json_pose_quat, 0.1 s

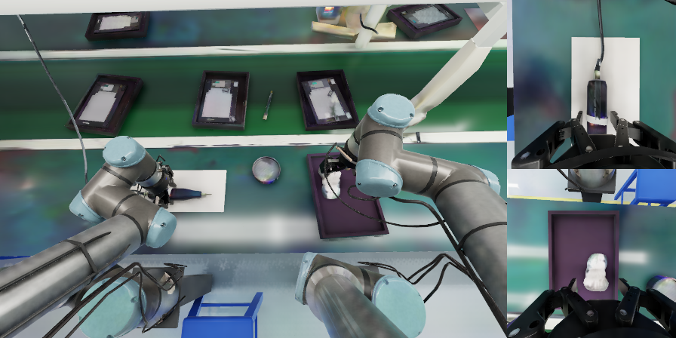R 350 -277 103, 0 0 -100, -6 100 0, 87. L 314 291 24, 0 0 -100, 100 -1 0, 62. Camera 77 -11 753, 41 1 -91, -1 -100 -2
{"right": {"position": [0.350, -0.277, 0.103], "rotation": [0.002, 0.031, -1.000, 0.001], "gripper": 0.087}, "left": {"position": [0.314, 0.291, 0.024], "rotation": [0.003, -0.711, -0.703, 0.000], "gripper": 0.062}}

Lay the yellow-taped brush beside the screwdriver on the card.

{"right": {"rotation": [0.001, 0.031, -1.000, 0.001]}, "left": {"position": [0.314, 0.291, 0.033], "rotation": [0.003, -0.712, -0.702, 0.000]}}
